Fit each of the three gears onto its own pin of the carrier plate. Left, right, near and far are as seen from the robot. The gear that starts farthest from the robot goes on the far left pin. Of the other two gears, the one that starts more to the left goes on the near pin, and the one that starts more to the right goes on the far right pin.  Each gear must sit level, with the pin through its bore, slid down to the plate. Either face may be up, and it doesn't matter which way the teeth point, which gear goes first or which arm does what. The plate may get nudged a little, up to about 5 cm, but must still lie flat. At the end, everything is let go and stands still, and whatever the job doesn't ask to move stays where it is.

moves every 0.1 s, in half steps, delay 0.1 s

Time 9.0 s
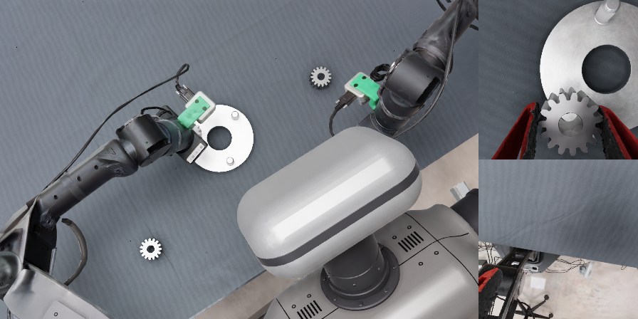C581 R563761302501599489574506567098 L476788308523594525573500432042

L500510500
L498510503
L497508505
L496506502
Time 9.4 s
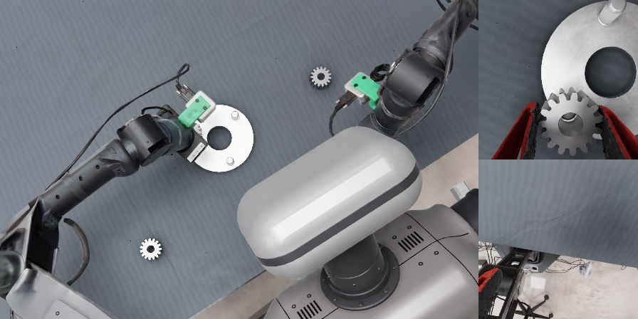C581 R563761302501599489574506567098 L475789309524594525573500432042

L499506502
L499508502
L500510500
L500510500
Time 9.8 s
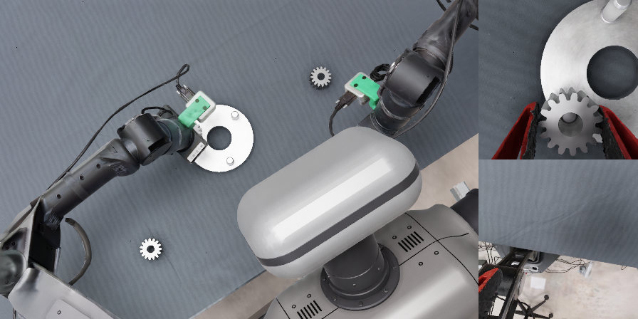C581 R563761302501599489574506567098 L475791309524594525573500432042

L500508500
L500508500
L500506500
L500506500
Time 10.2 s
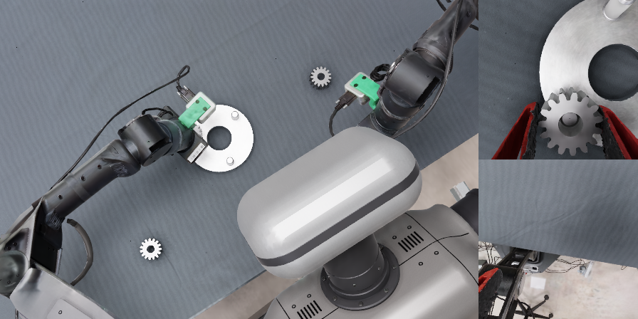C581 R563761302501599489574506567098 L475792309524594525573500432042

L500506500
L500506500
L500506500
L500506500
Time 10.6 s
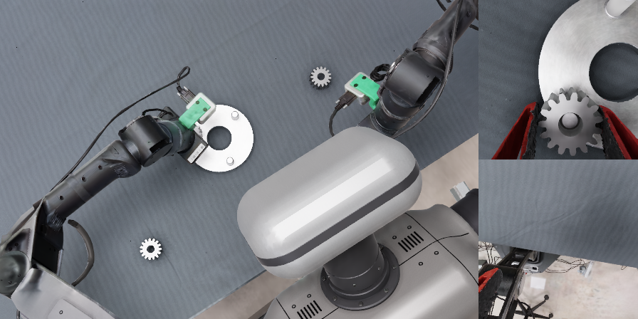C581 R563761302501599489574506567098 L475793309524594525573500432042

L500506500
L502504501
L502504501
L500506500
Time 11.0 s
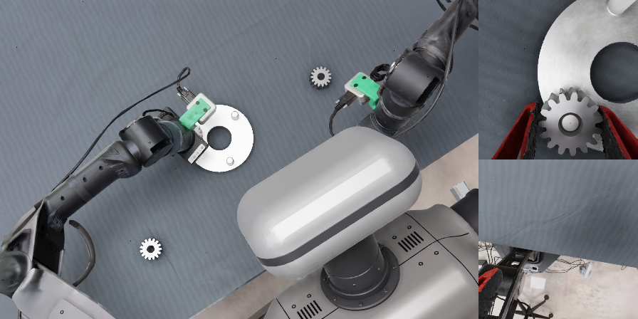C581 R563761302501599489574506567098 L475794309524594525573500432042

L500506500
L500504500
hold
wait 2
L499502502500500500525
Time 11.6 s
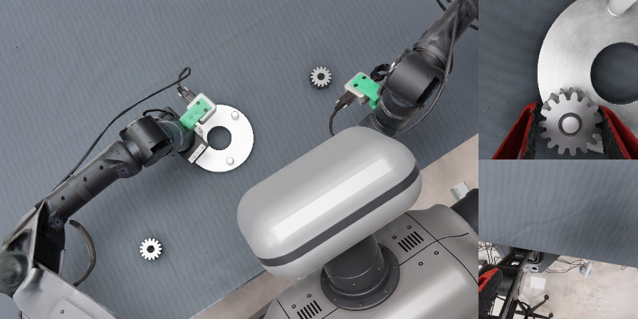C581 R563761302501599489574506567098 L475794309524594525573500432042

L499502502500498500525
L498502499500500500518
L500500496
hold
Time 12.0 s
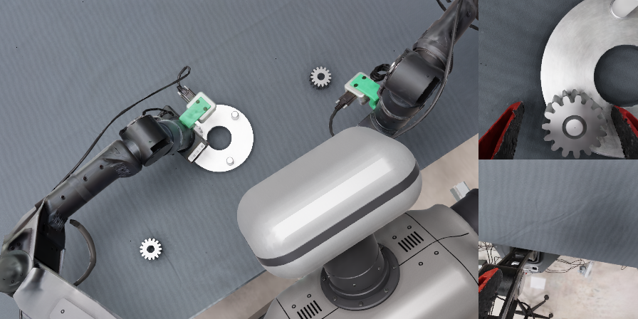C581 R563761302501599489574506567098 L475794310523594526573501432065

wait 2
L501474498
L501448498
L490434482502500501513
L475432465502498501513
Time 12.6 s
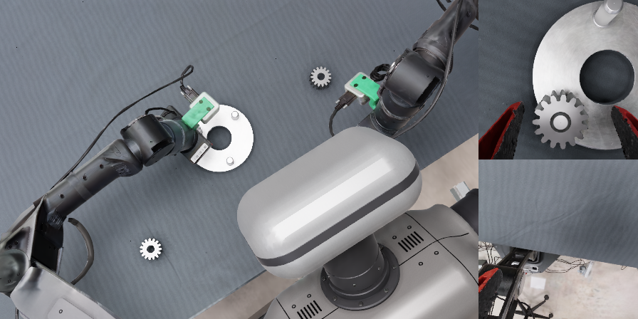C581 R563761302501599489574506567098 L477788308525593525572500431071

L466442445499498502507
L460448439
L462450436
L462452433
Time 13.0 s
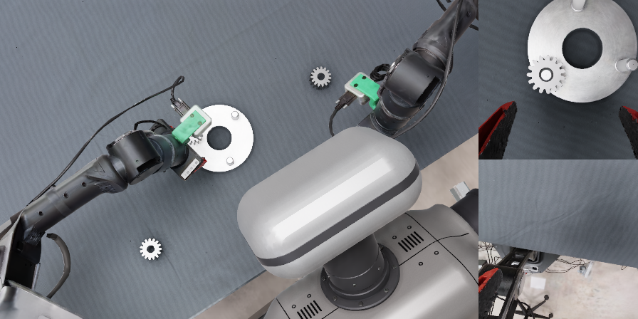C581 R563761302501599489574506567098 L473777297525594525572499430078

L471470460
L479488484
L491498499
hold
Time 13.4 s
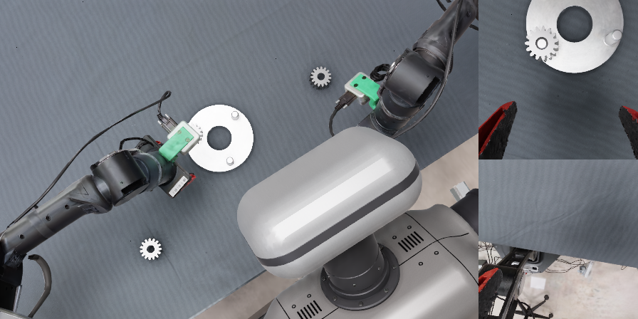C581 R563761302501599489574506567098 L469774292524594525573500431078

hold
L492504490
L477516462501498498500
L456530423
L439544383
L434548357498494499500
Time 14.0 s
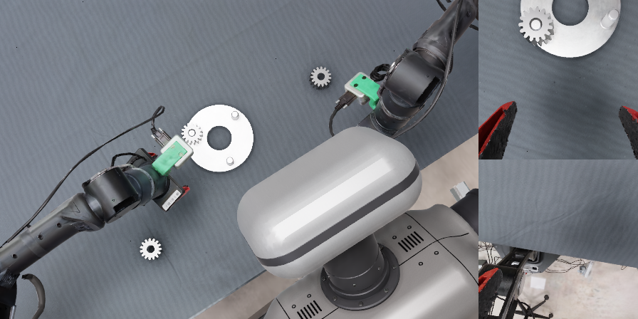C581 R563761302501599489574506567098 L464777281525593527571501430078

L440542344496494500500
L450532348494494501500
L462520372496494502500
L476512414496496502500
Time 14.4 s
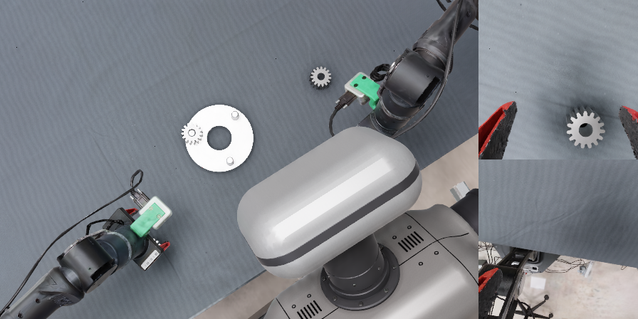C581 R563761302501599489574506567098 L456782256524593527572501431078

L486508455
L495504485
hold
hold
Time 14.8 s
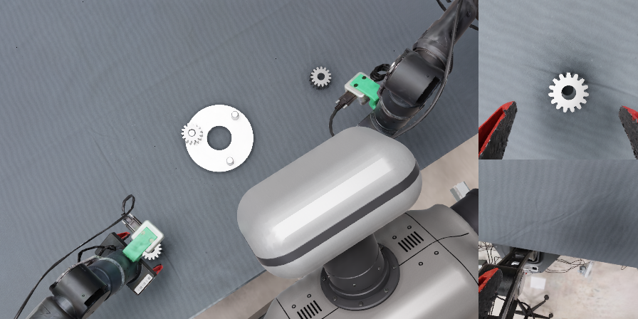C581 R563761302501599489574506567098 L454783250523594526573500432078

hold
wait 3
L503524507500504500500
L510574514500512500500
L514594511498514499500
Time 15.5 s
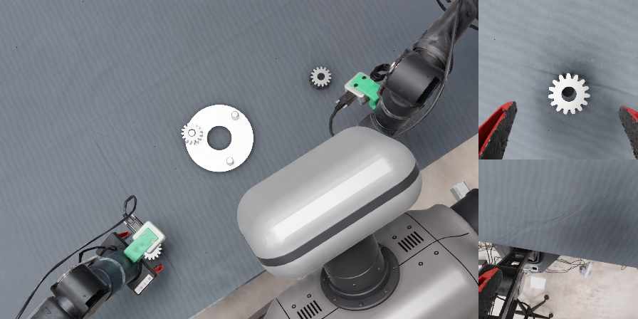C581 R563761302501599489574506567098 L453786251523594526571502430078

L522562499496508495500
L517524496
L504506500
hold
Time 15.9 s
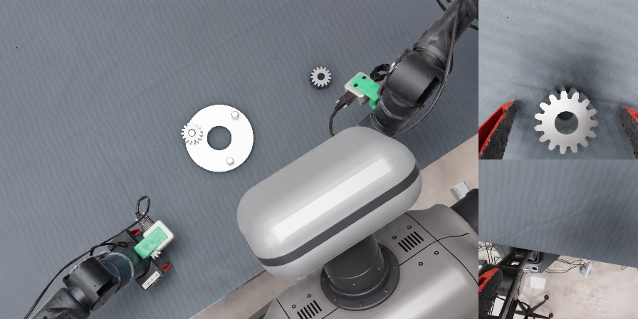C581 R563761302501599489574506567098 L456796252526594524568500426078

hold
L497500501499500502460
L497500501499500502460
L500500500500500500464
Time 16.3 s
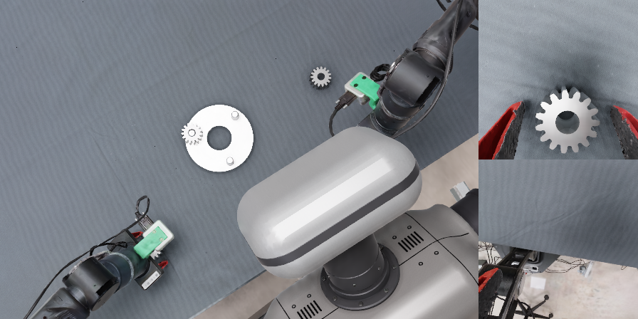C581 R563761302501599489574506567098 L456796252526594524568500427045

L500500500500500500483
L500500500500500500487
L500500500500500500487
L500500500500500500487
L500472500
L502444501
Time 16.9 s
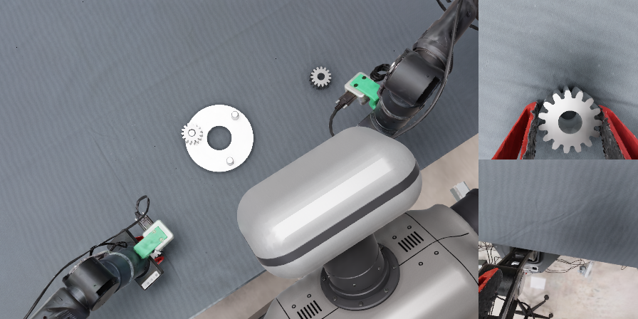C581 R563761302501599489574506567098 L456796251525594522568500426042

L517428522503492499490
L521430542503482502490
L533438552504490500490
L547444560507502500490
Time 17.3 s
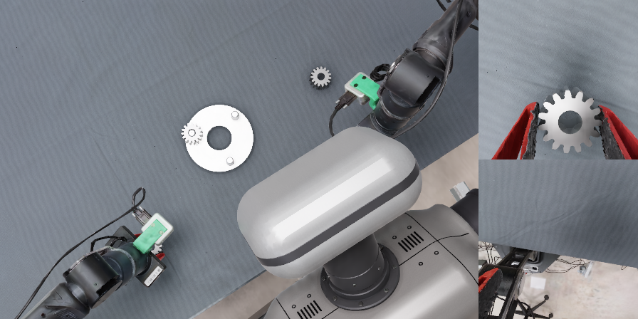C581 R563761302501599489574506567098 L459784255523594524575499433042

L548450559504504500490
L549450557504506500490
L534464540506506499490
L518480521506506499490
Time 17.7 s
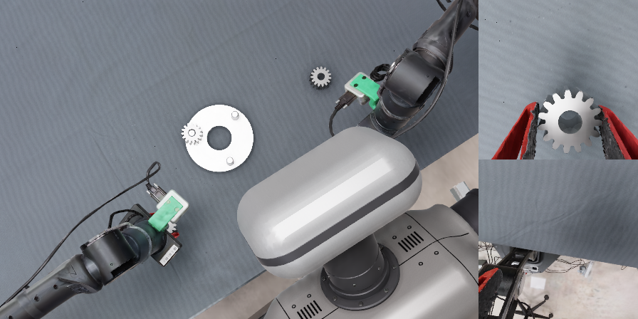C581 R563761302501599489574506567098 L467777264523594525573500432042

L504494505
L502496501
L502496501
L502496501
L502496501
hold
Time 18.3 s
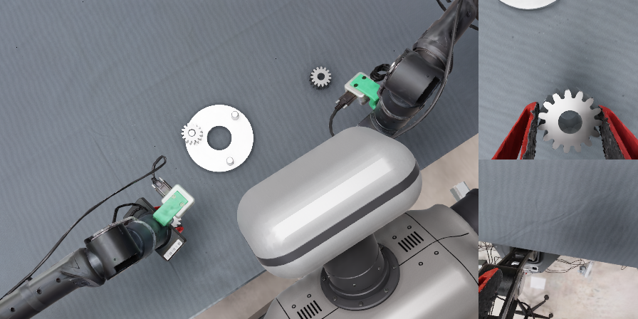C581 R563761302501599489574506567098 L467776265524594525573500432042

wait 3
L507504511
L525518542
L553532581497500501490
L588538608
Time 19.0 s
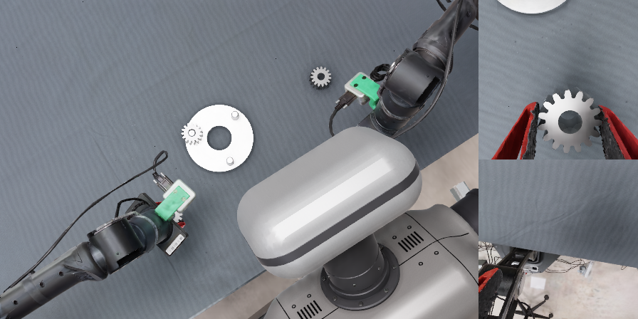C581 R563761302501599489574506567098 L469779271522594525575500434042

L616534611500506500490
L622526596501508498490
L597514564502508497490
L555506530
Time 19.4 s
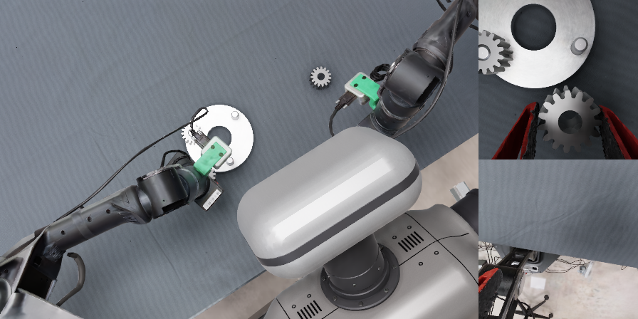C581 R563761302501599489574506567098 L485783288522594524574500432042

L519502507
L501504503
L499504502
hold
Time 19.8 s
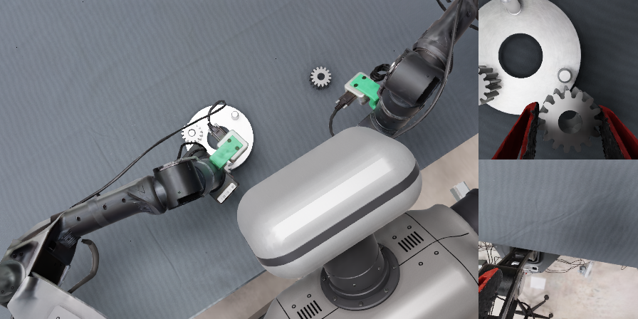C581 R563761302501599489574506567098 L490784290524594524572500431042

hold
hold
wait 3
L510504511
L528512527
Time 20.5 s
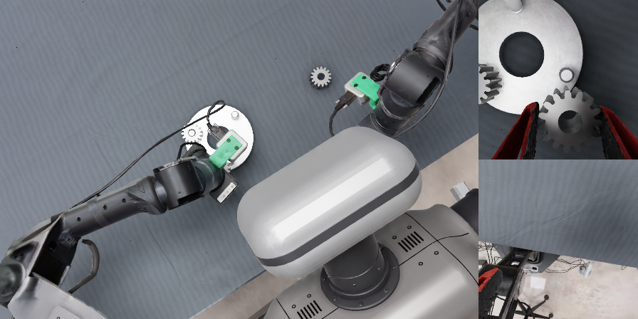C581 R563761302501599489574506567098 L489784290523594524573500432042

L541512533
L535506520
L520500506
L506500502
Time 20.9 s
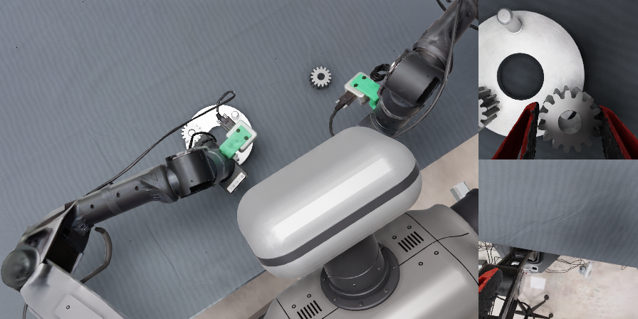C581 R563761302501599489574506567098 L494786294523594525573500432042

hold
hold
L501504498
L501510498
L502516497
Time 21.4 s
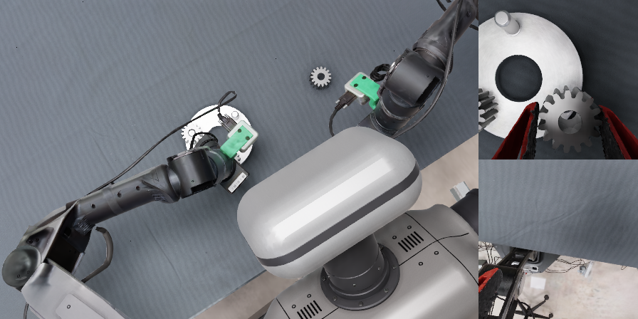C581 R563761302501599489574506567098 L494786294523594525573500432042

L501518498
L501512498
L498510503
L497508505
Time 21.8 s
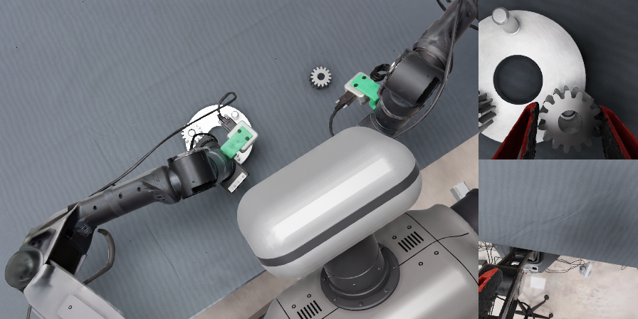C581 R563761302501599489574506567098 L494788295523594525573501432042

L495506504
L498508499
L498508499
L500510500
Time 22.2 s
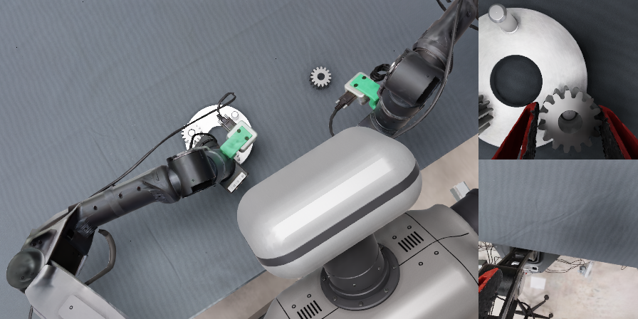C581 R563761302501599489574506567098 L494790295523594525573500432042

L500510500
L500510500
L500508500
L500506500
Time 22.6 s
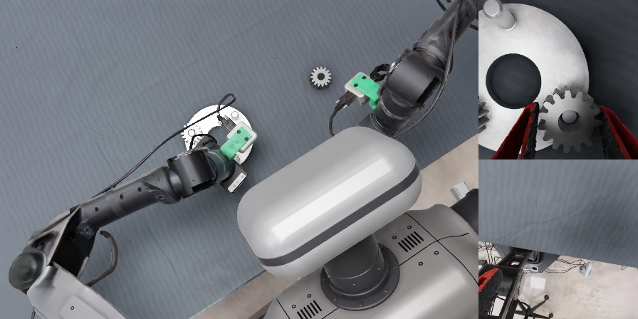C581 R563761302501599489574506567098 L494792295523594525573500432042

L500506500
L500506500
L502506501
L502506501
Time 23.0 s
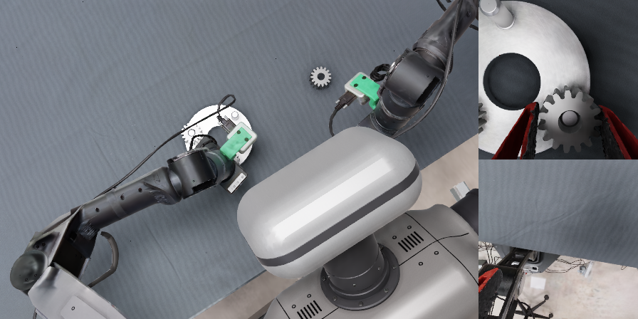C581 R563761302501599489574506567098 L494793295523594525573500432042

L502506501
L502506501
L502506501
L502504501
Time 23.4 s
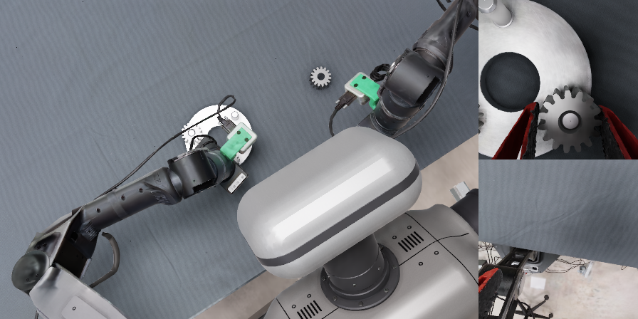C581 R563761302501599489574506567098 L494794295523594524573500432042

L502504501
L503506499
L502504501
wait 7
L499502502501498498525
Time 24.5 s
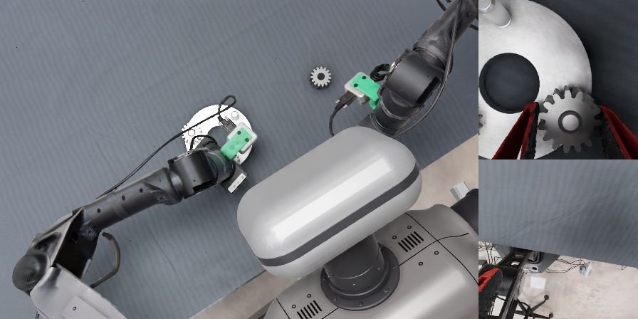C581 R563761302501599489574506567098 L494794295523594525573500432042

L499502502501498498525
L499502494498500499518
L502500494
L502500494
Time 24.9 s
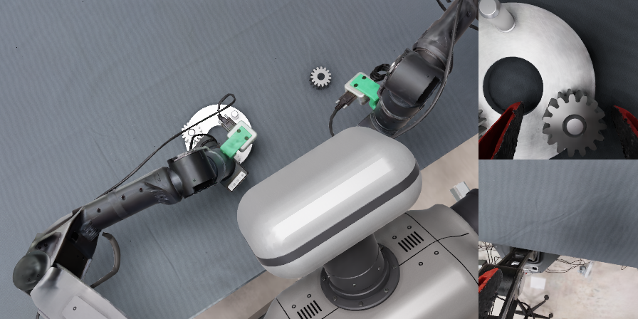C581 R563761302501599489574506567098 L494794296523594526573501432066

L500500496
hold
L501474498
L501448498
L478432493
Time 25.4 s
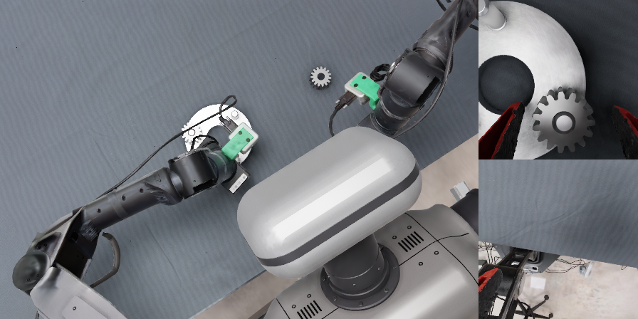C581 R563761302501599489574506567098 L496791294525594524573498432066

L455432486
L425432469
L408430458
L397428454502496504500
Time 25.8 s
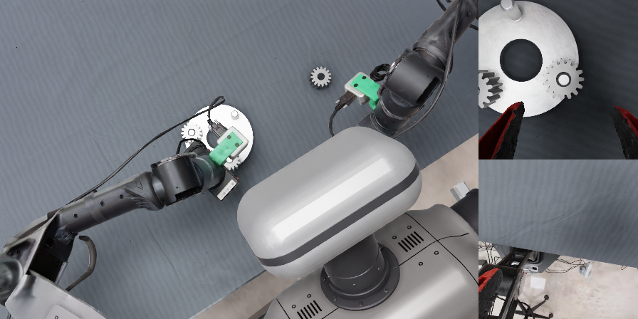C581 R563761302501599489574506567098 L486779288526594523571498430066

L394428454504494505500
L395428453504494505500
L396428451503494502500
L398426452503494502500
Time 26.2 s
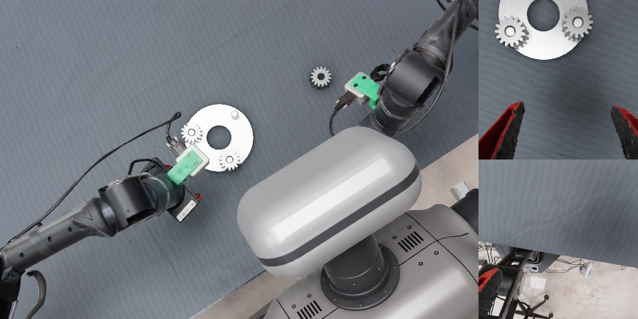C581 R563761302501599489574506567098 L472768279525594524571499430066

L396426451503494502500
L430450472503494502500
L465476492503492502500
L492494502
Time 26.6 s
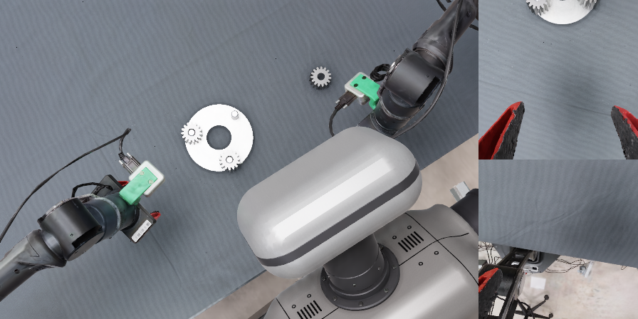C581 R563761302501599489574506567098 L456757272523594526573501432066

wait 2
R496502502
R487506506500496504500
R474514515498490511500
R463522521499486516500
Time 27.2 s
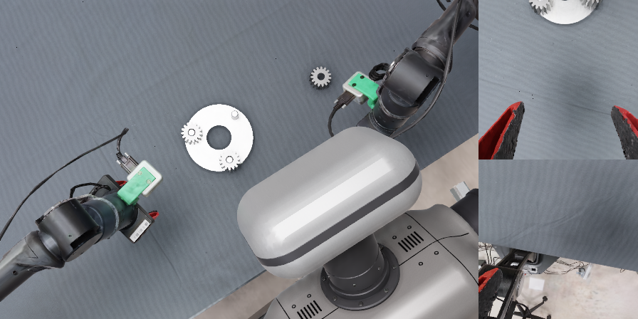C581 R562761303499599489571508570098 L456757272523594526573501432066

R458528533500484519500
R454532542502482520500
R456538555506480520500
R460542560510478521500
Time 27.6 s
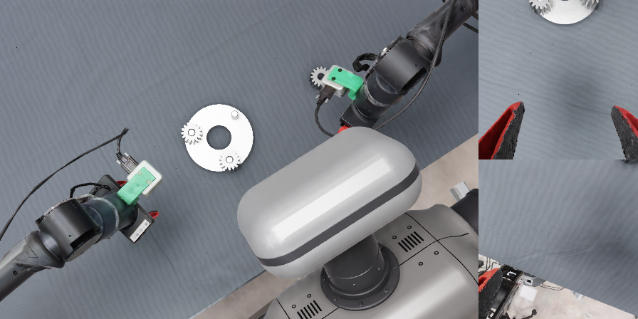C581 R551767311484598490555517582098 L456757272523594526573501432066

R466544566514478519500
R474546571517476518500
R480546573519476515500
R491544570520478510500
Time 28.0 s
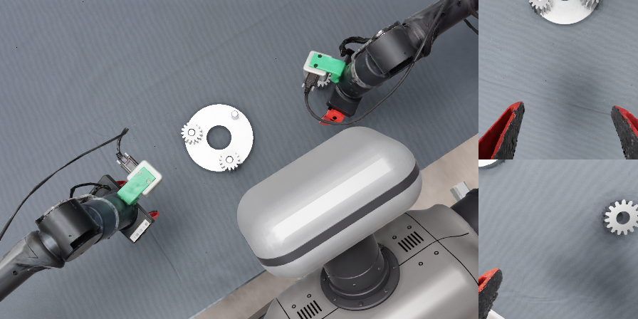C581 R544774323473596497538514591098 L456757272523594526573501432066

R495540563521480508500
R504534554517484506500
R508526540512488503500
R507516526509494501500
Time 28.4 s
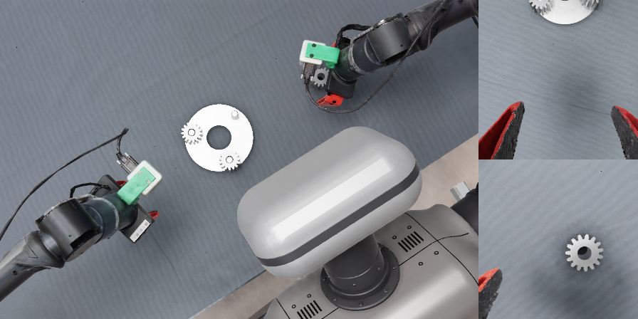C581 R542781334467594505523503597098 L456757272523594526573501432066

R504508512
R502504504
R503504502
R503502502
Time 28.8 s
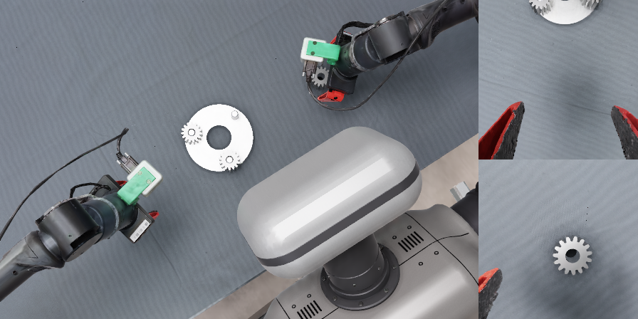C581 R543783337466594507521501598098 L456757272523594526573501432066

R503502502
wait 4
R494528506500502500500
R486578510500508500500
R485596505498508499500
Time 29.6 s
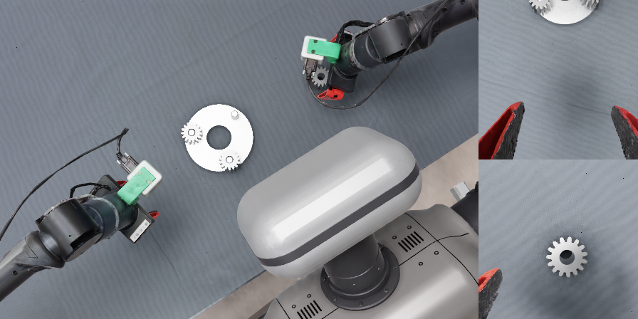C581 R543786339466594509524499597098 L456757272523594526573501432066

R487560487
R490518489
R493500496
R492498497
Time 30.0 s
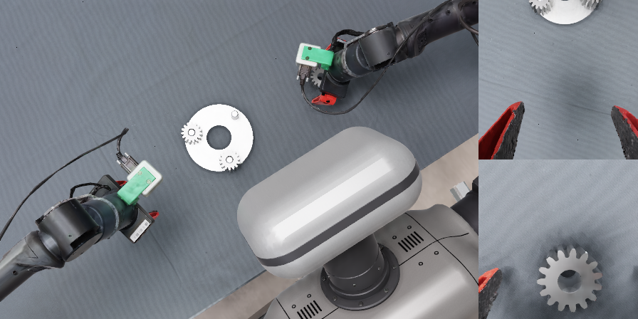C581 R542796339468594508526501597098 L456757272523594526573501432066

R492498497
R492498497
R497500498
R498500499
hold
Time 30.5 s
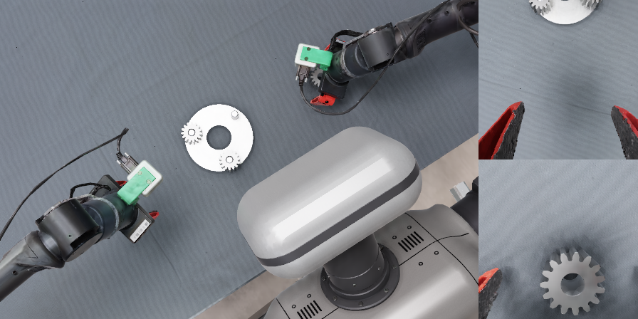C581 R541796338467594508526501597098 L456757272523594526573501432066

hold
R498500499500500500460
R500500500500500500460
R500500500500500500460
R500500500500500500462
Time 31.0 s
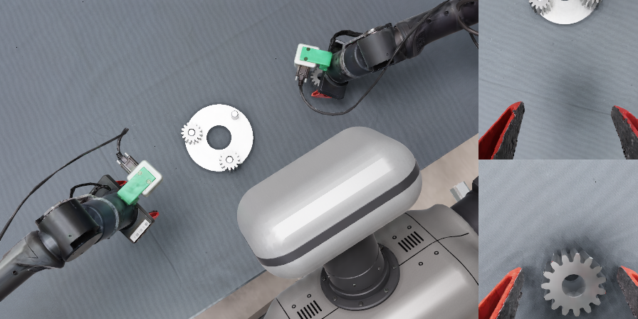C581 R541796338467594508526501597054 L456757272523594526573501432066

R500500500500500500475
R500500500500500500487
R500500500498500499487
R500500500498500499487
R500472500
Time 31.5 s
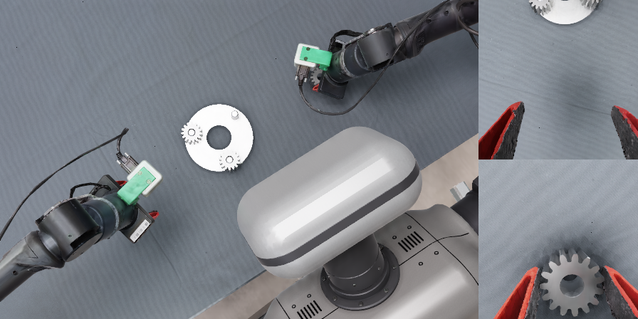C581 R541796338467594508526501597042 L456757272523594526573501432066

R500444500
R477428495503482502490
R458428488503466502490
R446440480502460501490
